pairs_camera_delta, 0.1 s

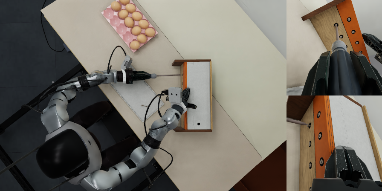R 183 -22 1093, 46 -71 53, 82 11 -57, 0. L 17 -87 1153, 100 -4 5, 6 38 -92, 26. Camera 1221, 0 -4 -100

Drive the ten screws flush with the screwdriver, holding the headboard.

R: position x=-5 y=+4 z=+14 rotation rx=-1.6 ry=-2.4 rz=+0.1 | L: position x=+3 y=+1 z=+0 rotation rx=+0.7 ry=-0.1 rz=+0.0 grip=-26
